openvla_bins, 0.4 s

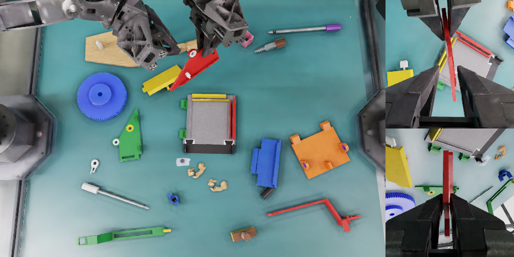R 25 -159 676, -16 64 75, 50 71 -49, 5. L -36 -156 631, 70 16 70, 36 76 -54, 15. Camera 792, -5 -22 -97

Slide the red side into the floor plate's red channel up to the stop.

139 118 141 133 101 82 0 128 128 128 128 128 128 53
